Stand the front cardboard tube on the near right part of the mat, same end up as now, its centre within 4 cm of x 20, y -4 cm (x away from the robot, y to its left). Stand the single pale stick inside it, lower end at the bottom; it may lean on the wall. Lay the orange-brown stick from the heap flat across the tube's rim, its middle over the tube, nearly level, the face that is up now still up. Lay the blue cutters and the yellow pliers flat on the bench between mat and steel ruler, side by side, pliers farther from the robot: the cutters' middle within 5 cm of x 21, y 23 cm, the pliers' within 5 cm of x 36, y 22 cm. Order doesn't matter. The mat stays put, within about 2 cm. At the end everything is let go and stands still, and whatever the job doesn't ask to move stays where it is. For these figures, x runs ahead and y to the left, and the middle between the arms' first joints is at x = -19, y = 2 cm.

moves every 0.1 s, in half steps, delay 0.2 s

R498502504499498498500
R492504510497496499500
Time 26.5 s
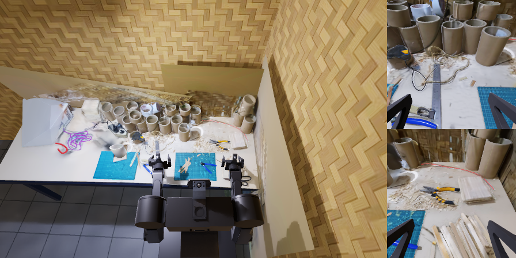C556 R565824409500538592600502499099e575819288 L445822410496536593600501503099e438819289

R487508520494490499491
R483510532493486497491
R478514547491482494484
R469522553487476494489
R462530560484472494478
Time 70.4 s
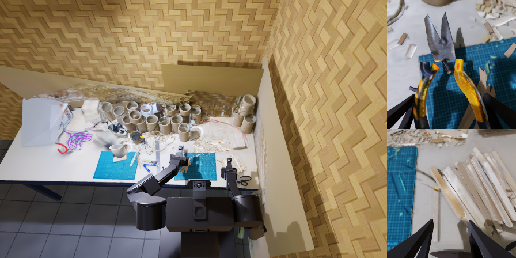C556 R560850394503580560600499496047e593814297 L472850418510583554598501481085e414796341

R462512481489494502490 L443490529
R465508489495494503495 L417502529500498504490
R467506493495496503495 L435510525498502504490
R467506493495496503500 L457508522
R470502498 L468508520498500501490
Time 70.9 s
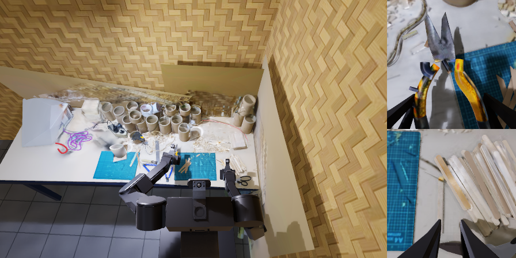C556 R558852391502584554600498499021e593814297 L462852420515584552596499474085e407792340

R474500500 L475510516
R477500501 L476510518498498501490
R477500501 L483504514
R477500501 L488500515499498503490
R479500501 L496500512
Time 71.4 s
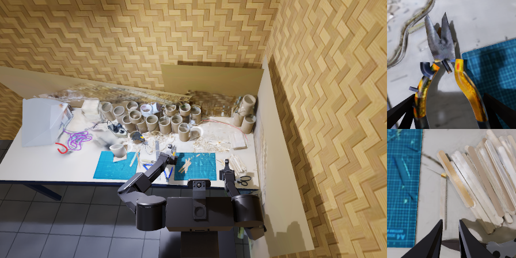C556 R556852390501585553600498500021e592815297 L457857422515586549596499473085e406790340

R491500501 L499504510498500501490
L501506509
L504504510
L510502508499500498490
L515498509
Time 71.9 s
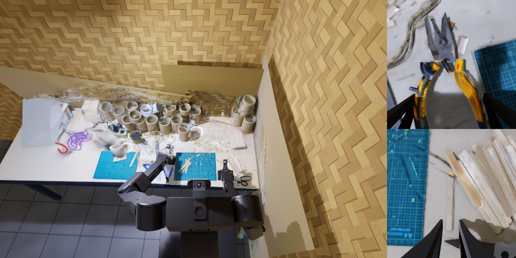C556 R554853390500585553600500501021e591815297 L454859422512587548597501474085e406790341

L515494509
L514494508501500497515
L514494508501500497515
L514494508501500497514
L513496506
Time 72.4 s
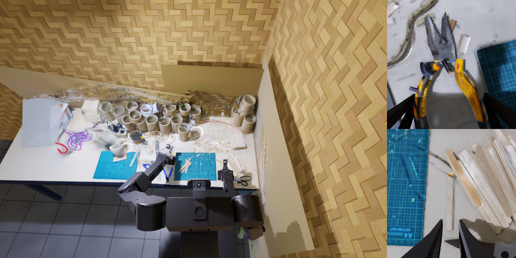C556 R554853390500585553600500501021e591815297 L454860423513587547597500474096e406790341

L508498505
hold
hold
hold
hold
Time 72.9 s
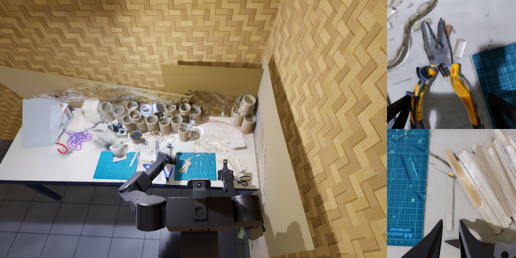C556 R554852390500585553600500501021e591815297 L456859424514587547597499474099e407790342

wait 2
L502496499
L499492498
L502478499
L501468502
L507454507504502500495
L501450513504498500495
L501454523504494500483
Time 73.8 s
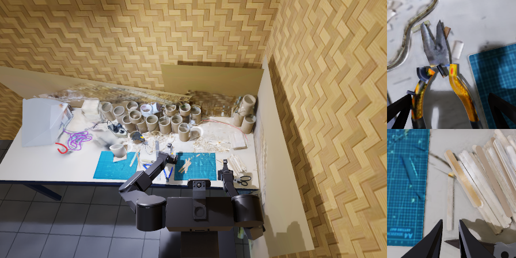C556 R554852390500585553600500501021e591815297 L457856424513587547597499474097e407790343

L504460528504492500486
L509468540504488500471
L520478546506486498480
L524492553504484500465
L513502554503482501478
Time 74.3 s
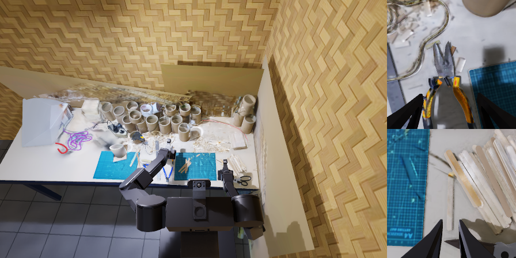C556 R554852390500585553600500501021e591815297 L459849431510586550599499483057e410788347

L502508556503480501468
L499510550503482501483
L496508531501488502490
L493510523499492503493
L491512523502492503492
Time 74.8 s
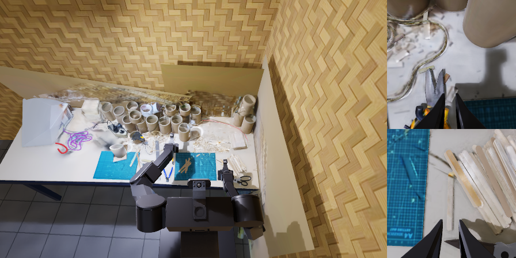C556 R554852390500585553600500501021e591815297 L463850441504586551600498495014e421789355

L493510526501492502500
L498506515
L494506513501496502496
L491508513
L496512512
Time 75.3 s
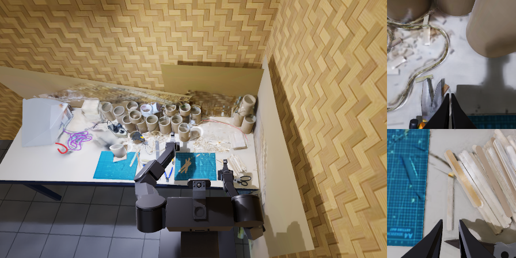C556 R554852390500585553600500501021e591815297 L463853445501585552600499499000e426789358

L498508511
L494506509
L493506507
L493504504
L498500504
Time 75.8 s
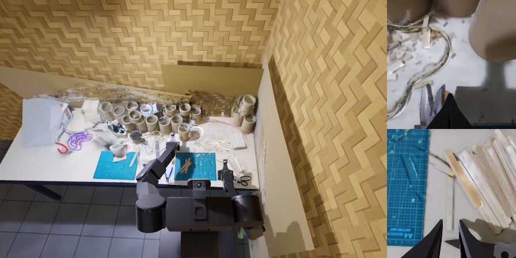C556 R554852390500585553600500501021e591815297 L463855447500585552600500500000e428789359

L498496504
L498496504
L498496504
L497496502
hold
hold
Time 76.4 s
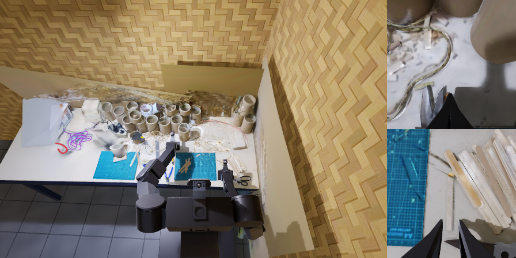C556 R554852390500585553600500501021e591815297 L463855448500585552600500500000e428789359

hold
L500504500
L500508500
L497518499
L498528497
L498528497
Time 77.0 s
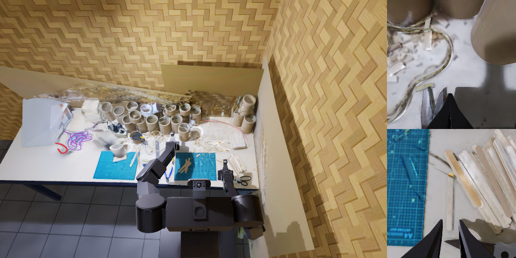C556 R554852390500585553600500501021e591815297 L462856448500585553600500500000e429789359

L498528494
L498520494
L498514494
L501510490
L506508487
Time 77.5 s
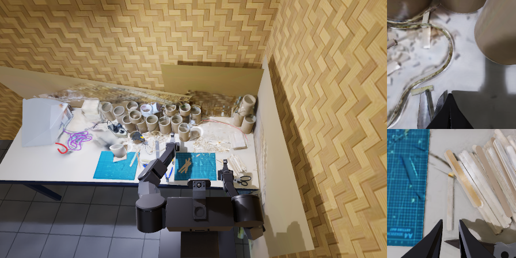C556 R554852390500585553600500501021e591815297 L462859448500585553600500500000e431789359

L509506480
L513502480
L513506473
L508510469
L502508473
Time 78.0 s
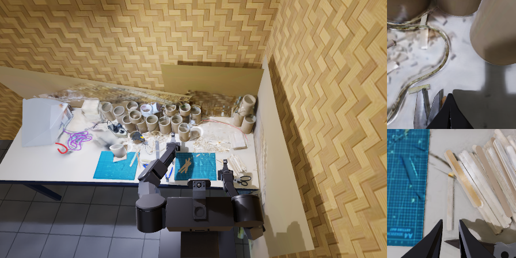C556 R554852390500585553600500501021e591815297 L465858447500584554600499501000e430790359

L498506478
L498504485
L495504489
L492490491
L492476491
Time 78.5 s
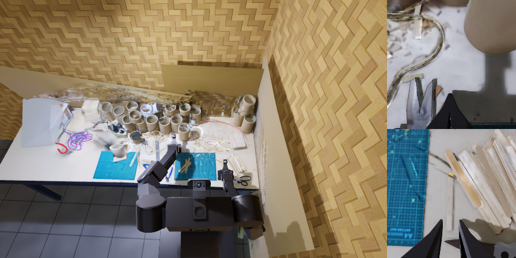C556 R554852390500585553600500501021e591815297 L466858444501584554600498501000e429791357

L494458494
L497450495
L501456497
L501470497
L499486498
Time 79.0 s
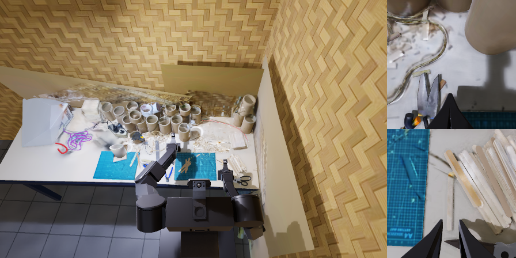C556 R554852390500585553600500501021e591815297 L465851443501585552600498501000e426791356

L497492499
L493494500
L493496500
L493496500
L493496500
L494496499
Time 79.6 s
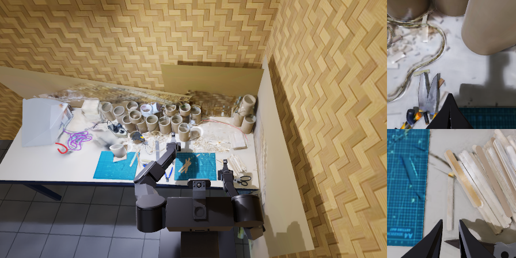C556 R554852390500585553600500501021e591815297 L465850442501585552600498501000e425790356

hold
hold
hold
hold
hold
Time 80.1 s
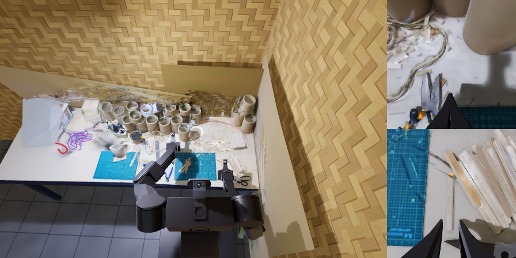C556 R554852390500585553600500501021e591815297 L465849442501585553600499500000e424790356

L499506506
L496512512
L492528524
L486544530
L494552520494494499500
L498550508494494499500
L500546500495496496500
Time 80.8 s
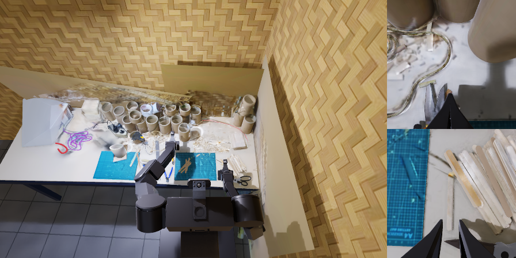C556 R554852390500585553600500501021e591815297 L463854448500584554600501499000e427789358

L499540498495496496500
L501528497496496498500
L505520497
L511512495
L511512491
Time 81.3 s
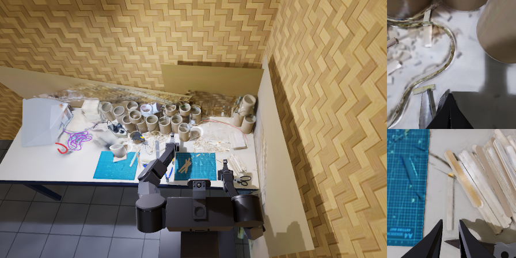C556 R554852390500585553600500501021e591815297 L462860448499585553600501500000e430789359

L514512484
L517510478
L522504474
L523512466
L512516466
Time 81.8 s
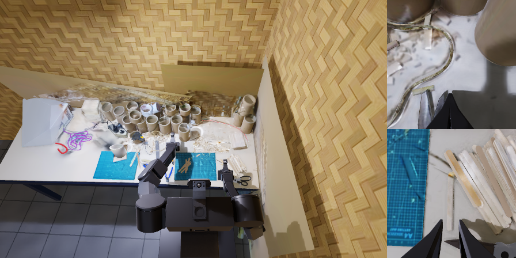C556 R554852390500585553600500501021e591815297 L464858448500584554600500501000e430790359

L503514472
L503508482
L505508485
L502496489
L500484488
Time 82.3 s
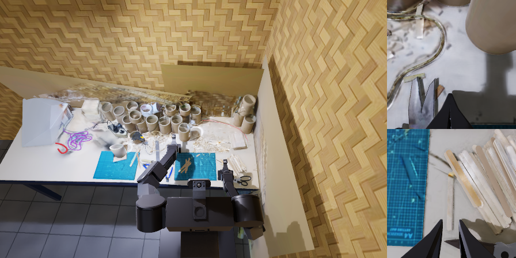C556 R554852390500585553600500501021e591815297 L466858444500584554600499500000e428792356

L499464491
L503448493
L508454497
L510468496
L506486498
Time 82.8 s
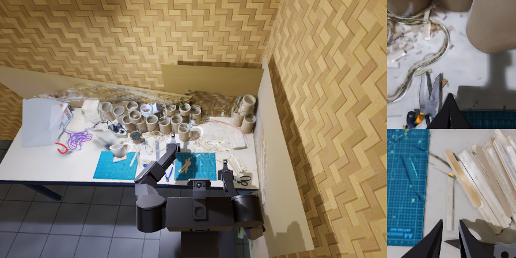C556 R554852390500585553600500501021e591815297 L465850442500585552600499501000e425791356

L501494502
hold
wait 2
L500494504502500499514
L500486507502502499506
L505466518504506500508
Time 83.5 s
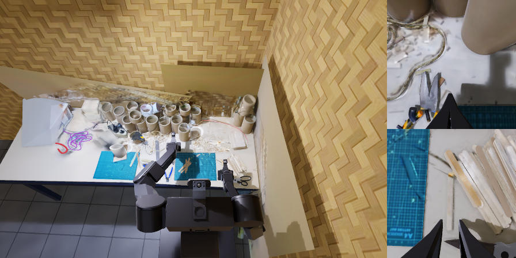C556 R554852390500585553600500501021e591815297 L466848442501585553600499501001e424790356

L509448530509508499500
L517426541513512499513
L521416548513516499511
L519414564513516499515
L517418575512512500510
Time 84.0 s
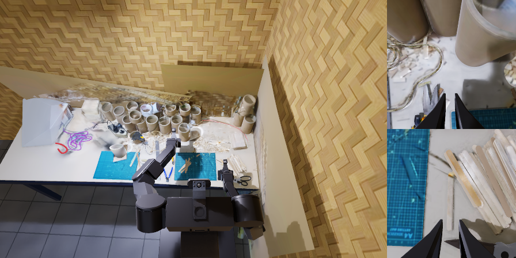C556 R554852390500585553600500501021e591815297 L468836449506581558600499492017e423785360

L512448571506506498510
L513480558501502497505
L519498540498502497500
L513506525
L505504523
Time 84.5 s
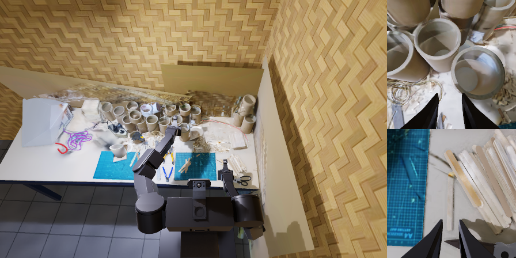C556 R554852390500585553600500501021e591815297 L471822465511577563598500483030e426775368

L508506523
L515506524
L515506519
L510508515
L506508510
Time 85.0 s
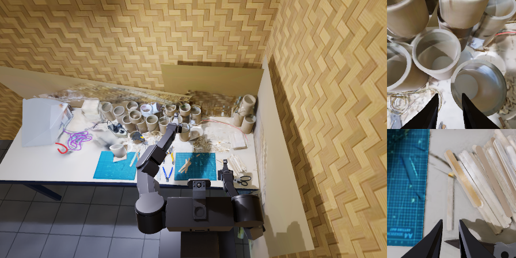C556 R554852390500585553600500501021e591815297 L472821470511576564599500483030e430772372

L509510511
L513508513
L515506512
L512506507
L507510500
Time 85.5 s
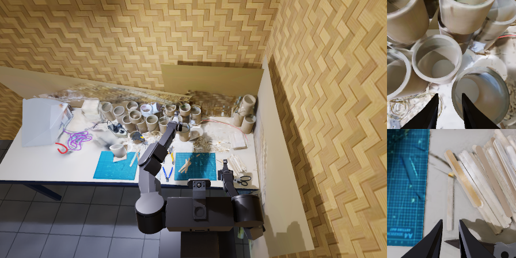C556 R554852390500585553600500501021e591815297 L472821473511577563599500483030e433770374

L508510497
L512508497
L512508497
L512508497
L510508496
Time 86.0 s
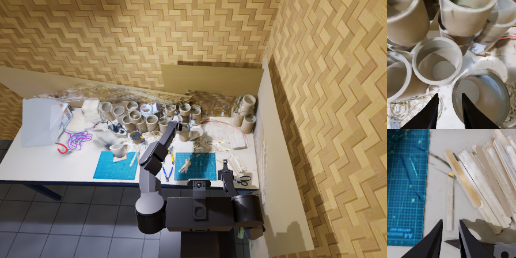C556 R554852390500585553600500501021e591815297 L472821474511577563599500484030e434769374

L506506498
L502504499
L499504498
hold
hold
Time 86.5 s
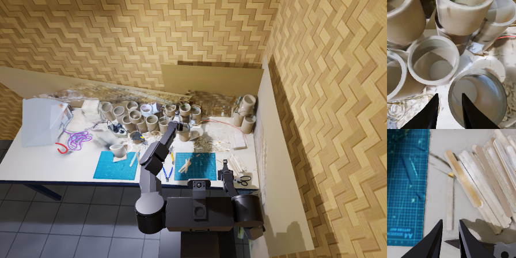C556 R554852390500585553600500501021e591815297 L473822474511577563599499484030e435769375

R498502501 L499504503
R498504504 L500510504
R497510507 L499522506
R496516509 L498528508
R494522506 L495532508
R492522505 L493528507
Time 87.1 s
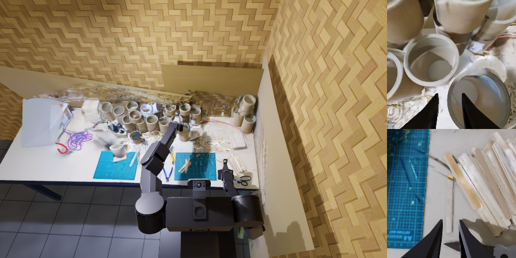C556 R555853392501584553600499501021e591815298 L473826474512577563598499483030e437770375

R488520503497502502500 L494522506
R488516500 L496510505
R487516499 L498506504
R492518498 L498506504
R491520496 L497510502
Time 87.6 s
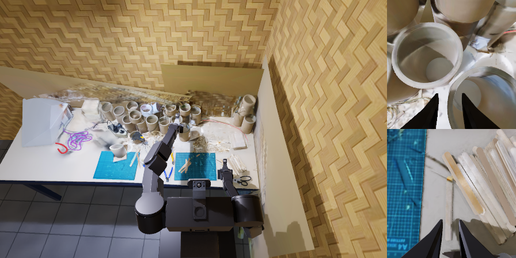C556 R554856393501585553600498500021e590816299 L473831475512577563599498483030e441769376

R489520498 L496512500
R488522496 L494514499
R488518496 L493514497
R490514495 L493510497
R488510496 L493506497
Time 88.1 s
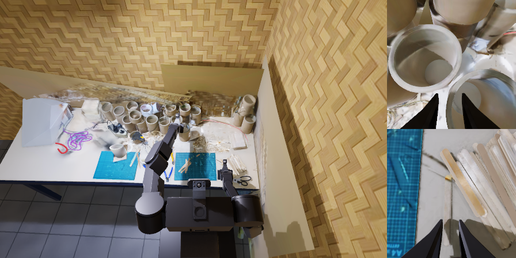C556 R555859393502585553600498499021e589816299 L473832476512576563599498483030e443769377

R490510495 L494506499
R488508496 L494504499
R488508496 L494506499
R488508496
R488508496 L497502499
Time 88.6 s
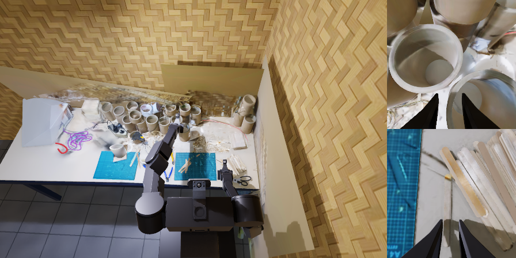C556 R555859393502585553600498499021e589816299 L473832476512577563599499483030e443769377

R491506496
R496504498
hold
hold
hold
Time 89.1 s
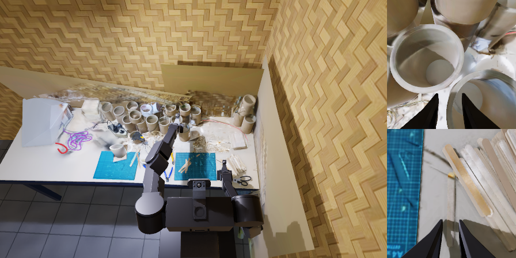C556 R554860393501585552600499499021e588816299 L473832476511577563599499483030e443769377

hold
R499500498500500500487 L498500501501500502470
R499500498500500500487 L500500500501500502470
R502500499500500500494 L499500498500500500482
L500500500500500500487
L502500499500502500487
L502500499500502500487
